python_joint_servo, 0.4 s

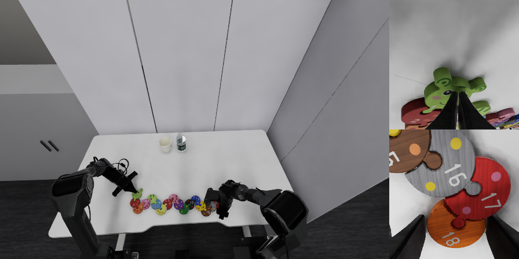R joints 33 97 -38 -4 38 -32, 201 -181 12, 0 -1 -100, 92 -40 0, 57. L joints 13 117 -65 -31 65 -9, 303 267 27, -19 -51 -84, 67 -69 27, 0. Camera -81 -15 880, 69 -4 -72, -5 -100 1
right.servo_j([0.584, 1.697, -0.671, -0.064, 0.664, -0.561])
right.gripper.move(0.057)
left.servo_j([0.225, 2.049, -1.133, -0.544, 1.135, -0.159])
left.gripper.move(0.000)

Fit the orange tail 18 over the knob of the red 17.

right.servo_j([0.579, 1.612, -0.637, -0.057, 0.654, -0.570])
right.gripper.move(0.056)
left.servo_j([0.221, 2.049, -1.124, -0.532, 1.119, -0.162])
